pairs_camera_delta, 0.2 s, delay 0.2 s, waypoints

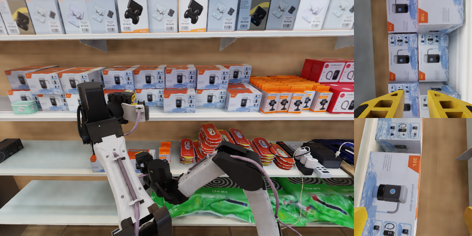R -162 211 735, -60 -21 77, -9 -94 -33, 93. L -154 -60 593, 38 -39 84, -1 91 42, 21. Camera 568, 0 -92 -39

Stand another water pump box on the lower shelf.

R: position x=+23 y=-55 z=-46 rotation rx=+1.9 ry=-1.3 rz=+4.0 grip=+1 | L: position x=+0 y=+0 z=+1 rotation rx=-0.1 ry=+0.5 rz=+0.5 grip=-1
